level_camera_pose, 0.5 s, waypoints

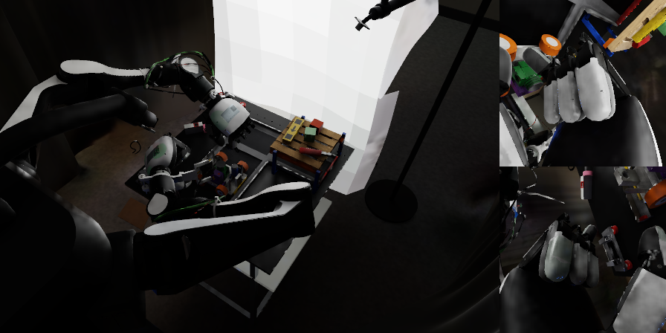R -186 814 680, -3 90 44, 34 42 -84, 63, tips 34 114 72, 36 27 79, 23 74 6, 39 72 -7, 54 70 -19. L -73 840 783, -28 87 -41, 82 0 -57, 13, tips 36 -93 72, 35 -53 74, 19 -74 13, 34 -73 -1, 49 -73 -14. Camera 899, 0 77 64, 100 0 0
R454703420497590544534542416063t500500500i500500500m500500500r500500500l500500500 L482710446472587459582500443013t500500500i500500500m500500500r500500500l500500500

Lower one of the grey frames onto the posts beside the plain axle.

R446704422476589538507541409085t499507500i499493501 L483709448475589461584500446012t500499500i500501500
